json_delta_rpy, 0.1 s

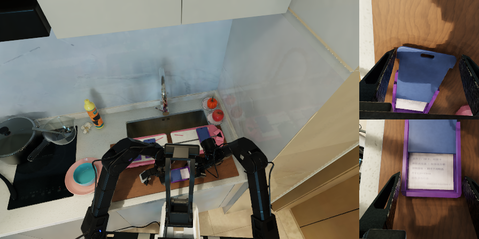R 297 -42 32, -17 73 -67, 97 24 1, 66. L 264 87 35, -1 3 -100, 91 42 0, 67. Camera -104 2 1071, 57 1 -82, 4 -100 1

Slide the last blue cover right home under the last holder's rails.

{"right": {"position": {"x": -0.3, "y": -0.1, "z": -0.1}, "grip": 0.56}, "left": {"position": {"x": 2.0, "y": -6.6, "z": -0.2}, "rotation": {"roll": 0.1, "pitch": 0.2, "yaw": 0.0}, "grip": 0.54}}
